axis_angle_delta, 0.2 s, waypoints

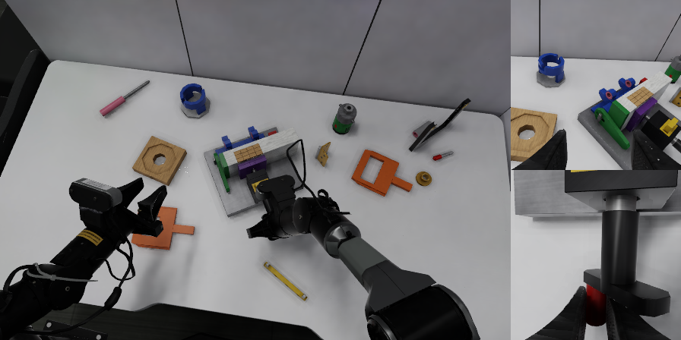R 315 -40 42, 9 35 -93, 50 -83 -26, 13. L 301 179 215, 86 -28 -42, -21 -96 21, 44. Camera 101 -46 870, 38 6 -92, 16 -99 0

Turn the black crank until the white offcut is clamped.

right position: -0.1 0.5 1.5; rotation: 0.56 -0.82 -0.08 0.6; gripper: 0.0
left position: 0.0 0.0 0.0; rotation: 0.54 0.82 0.19 0.2; gripper: 4.3
